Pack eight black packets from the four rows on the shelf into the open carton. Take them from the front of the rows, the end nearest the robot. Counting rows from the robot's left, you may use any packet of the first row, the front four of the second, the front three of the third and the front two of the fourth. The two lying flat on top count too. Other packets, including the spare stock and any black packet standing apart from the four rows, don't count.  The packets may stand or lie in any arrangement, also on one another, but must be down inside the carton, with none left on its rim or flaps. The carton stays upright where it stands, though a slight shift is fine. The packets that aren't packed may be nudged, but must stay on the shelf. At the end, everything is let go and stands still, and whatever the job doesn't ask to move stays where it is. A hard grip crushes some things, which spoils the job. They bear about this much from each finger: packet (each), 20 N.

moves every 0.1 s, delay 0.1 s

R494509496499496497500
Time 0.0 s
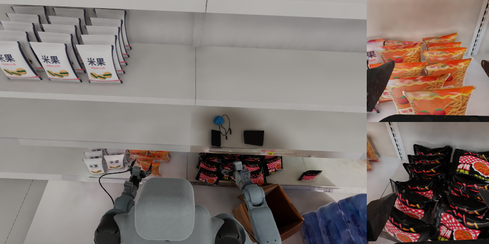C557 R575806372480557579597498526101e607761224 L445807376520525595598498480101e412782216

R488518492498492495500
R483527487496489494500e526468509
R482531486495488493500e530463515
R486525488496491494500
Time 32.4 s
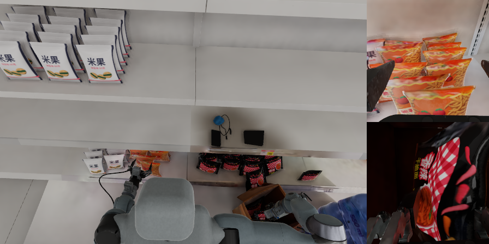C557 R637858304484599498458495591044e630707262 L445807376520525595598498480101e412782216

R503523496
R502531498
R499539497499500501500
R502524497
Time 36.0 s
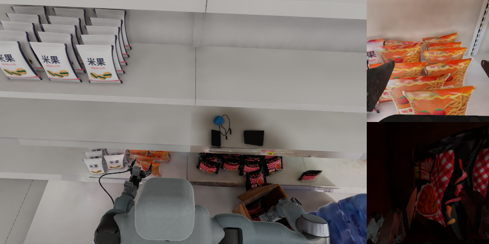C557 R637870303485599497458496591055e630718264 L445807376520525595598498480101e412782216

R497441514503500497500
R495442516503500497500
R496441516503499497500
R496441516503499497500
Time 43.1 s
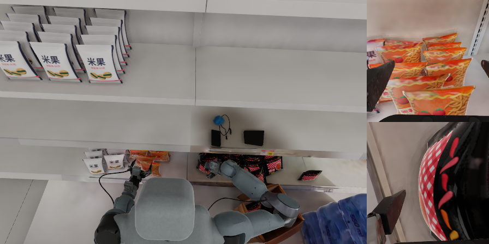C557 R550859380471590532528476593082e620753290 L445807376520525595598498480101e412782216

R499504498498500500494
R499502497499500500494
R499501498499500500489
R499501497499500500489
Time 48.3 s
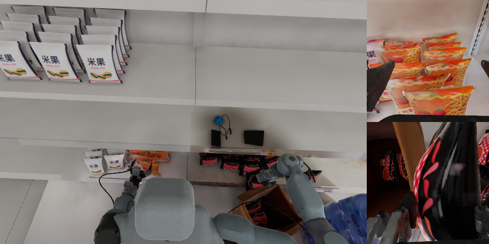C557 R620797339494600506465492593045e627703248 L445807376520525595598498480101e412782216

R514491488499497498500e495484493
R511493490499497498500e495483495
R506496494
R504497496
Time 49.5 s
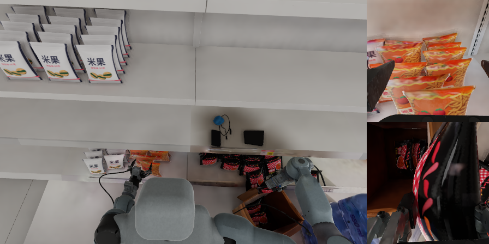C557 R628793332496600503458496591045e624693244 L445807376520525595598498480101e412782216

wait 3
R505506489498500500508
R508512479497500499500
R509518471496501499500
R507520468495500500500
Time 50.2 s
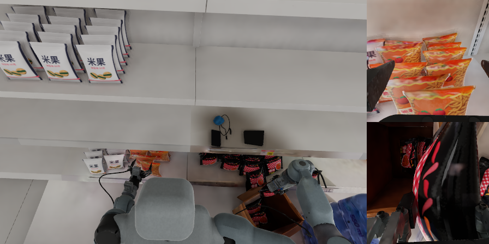C557 R631797324498600499458500591046e623690242 L445807376520525595598498480101e412782216

R507521467494500501500
R504513479496500501500
R505516483497500500500
R507523480497500500500
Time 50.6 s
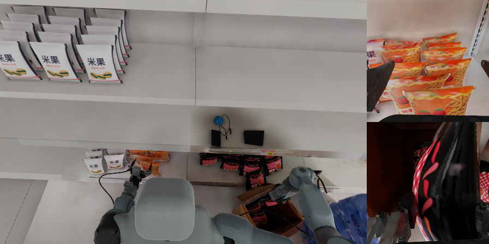C557 R634802317498600495457504590046e622689241 L445807376520525595598498480101e412782216

R507530473495501500500
R504520483496501500500
R502522488496501501500
R504529489496501500500
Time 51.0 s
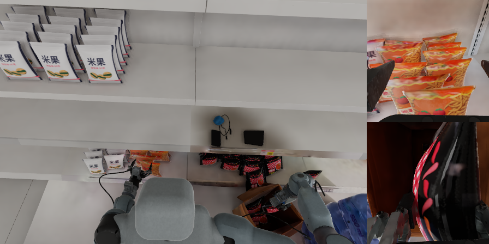C557 R636813309498599489458509590046e623690244 L445807376520525595598498480101e412782216

R504536485495501500500
R502524490497500501500
R503524491497500501500
R505530490496501500500
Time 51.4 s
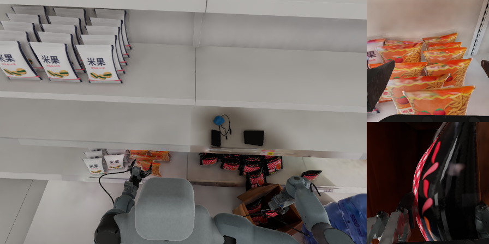C557 R638822306498599485458513590046e625694248 L445807376520525595598498480101e412782216

R503537486495501500500
R503524491497501500500
R503523491497501501500
R505530490496501500500
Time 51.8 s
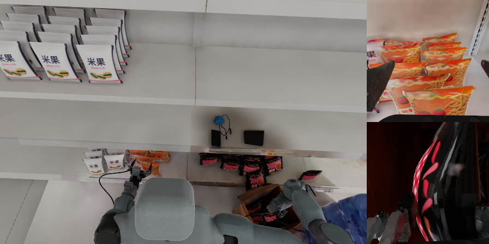C557 R640834303498598480459517590046e628700253 L445807376520525595598498480101e412782216

R504537486495500500500
R503524491497500500500
R504524491497501500500
R505530490496501500500
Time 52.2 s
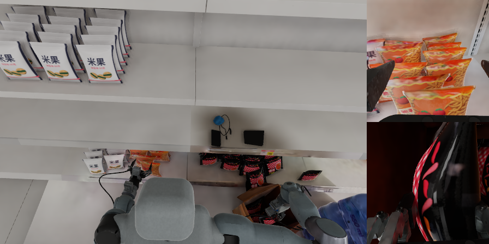C557 R641845299498597475459522589046e630707258 L445807376520525595598498480101e412782216

R503537487495501501500
R504524491
R503524494
R503531495498500500500
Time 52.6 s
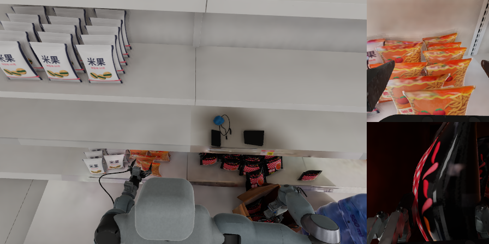C557 R642858296497596471459525588046e631717263 L445807376520525595598498480101e412782216

R500539493
R502525495
R502523496
R502526499
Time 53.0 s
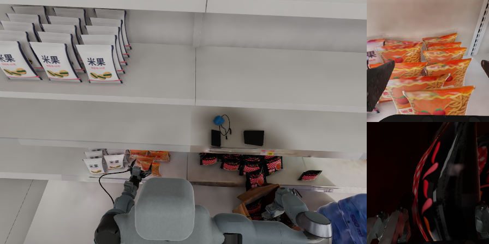C557 R643869295497595470459526587046e631725267 L445807376520525595598498480101e412782216

R498528498
R501521498
R502517498
R501515499
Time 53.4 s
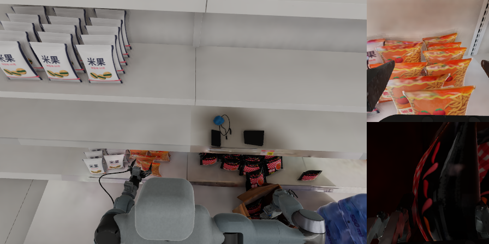C557 R643877295497595470459526587046e630730270 L445807376520525595598498480101e412782216

R501512498
R500509498
R498509500
R497509501
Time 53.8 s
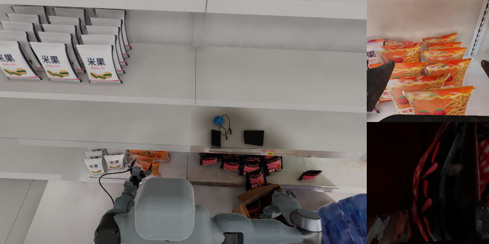C557 R644880294497595469459527587046e629733271 L445807376520525595598498480101e412782216

R497510502
R496510502
R495509503
R494506505
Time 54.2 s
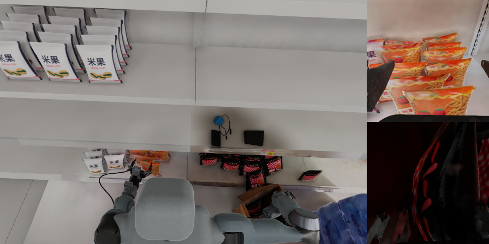C557 R644882293498595468460528587046e629735272 L445807376520525595598498480101e412782216

R494504505
R494504506
R494504506
R493503506
R493503506
R493503506
R494503506
R494503506
R494503506
R494503506
R494503506
R494503506
R494502506501500501514
R494501506501500501511
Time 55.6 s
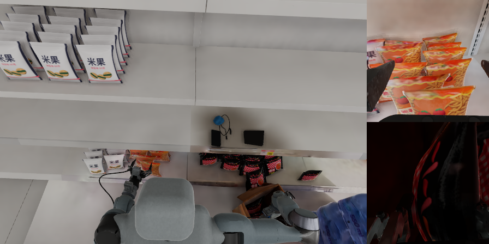C557 R644883293498595468459528587050e629735272 L445807376520525595598498480101e412782216

R494490505501500501507
R498477502
R501461502501500499500
R499452503502500500500
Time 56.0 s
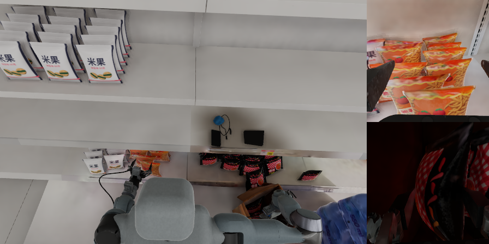C557 R643875294497595469460527587058e630728269 L445807376520525595598498480101e412782216

R496447506505499500500
R494447509507499500500
R492447510507499500500
R492448511507499500500
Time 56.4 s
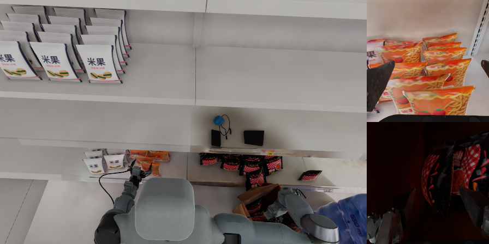C557 R642853297497597477459520589058e630710260 L445807376520525595598498480101e412782216

R492448510508499500500
R493447510508499499500
R492447511507499499500
R491448513507498500500
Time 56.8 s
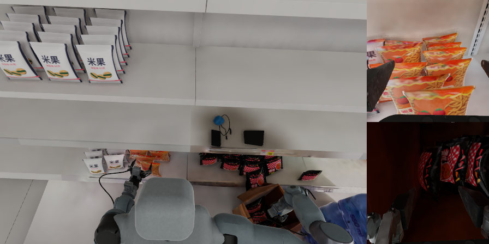C557 R640832302498599488459510591058e625694250 L445807376520525595598498480101e412782216

R489451518507499500500
R487454524506499500500
R482462534505499500500
R481467539504499500500
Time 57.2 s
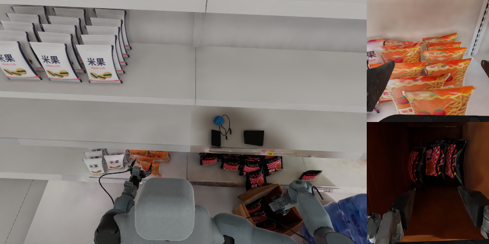C557 R634812313498600497458502591058e622687244 L445807376520525595598498480101e412782216

R479470542503499501500
R479471542503499500500
R480472542504500500500
R480473540503500500500
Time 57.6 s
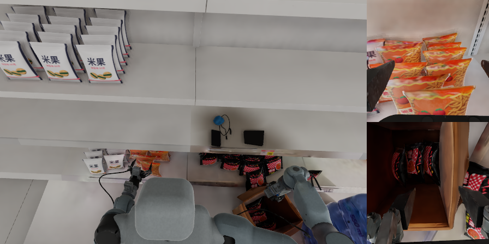C557 R626802327497600501458498591058e623690245 L445807376520525595598498480101e412782216

R485479531502499500500
R489485524
R497493511e501499505
R500497504e499494502
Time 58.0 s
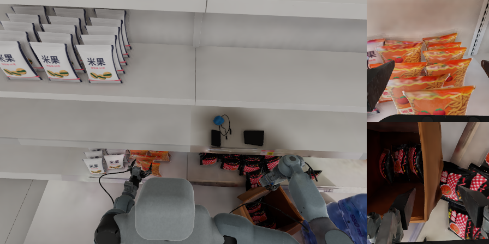C557 R620795337496600503457496590058e625694248 L445807376520525595598498480101e412782216

R502500498
hold
R501500498
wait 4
R500509508504501502500
R500519518508501504500
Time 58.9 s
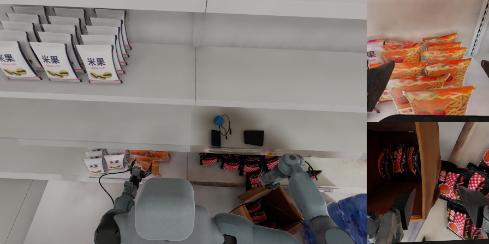C557 R621797339495600507458492590058e626694249 L445807376520525595598498480101e412782216

R502525522510501506500
R501526524511501506500
R503527524511501506500
R501527525510501506500
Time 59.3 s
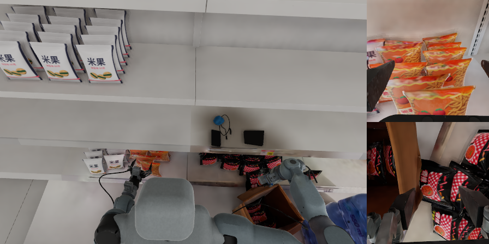C557 R621807349486596522460474588058e627698251 L445807376520525595598498480101e412782216

R502527524510501506500
R502527525511501506500
R503518513506501504500
R504520512504501502508
